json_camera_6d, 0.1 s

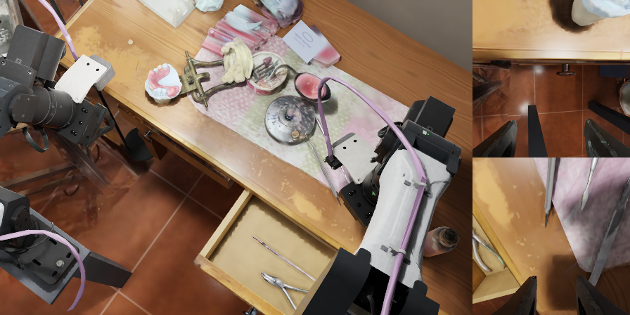R 202 74 834, -5 31 95, 83 -51 21, 28. L -235 -66 885, 35 6 93, 81 48 -34, 50. Camera 887, 0 -29 -96
{"right": {"position": [0.202, 0.074, 0.834], "rotation": [-0.551, -0.800, 0.236, 0.833, -0.512, 0.210], "gripper": 0.028}, "left": {"position": [-0.235, -0.066, 0.885], "rotation": [0.466, -0.877, -0.120, 0.812, 0.477, -0.335], "gripper": 0.050}}

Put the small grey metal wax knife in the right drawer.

{"right": {"position": [0.237, 0.048, 0.838], "rotation": [-0.446, -0.856, 0.262, 0.895, -0.421, 0.147], "gripper": 0.028}, "left": {"position": [-0.235, -0.066, 0.885], "rotation": [0.464, -0.878, -0.119, 0.813, 0.476, -0.337], "gripper": 0.050}}
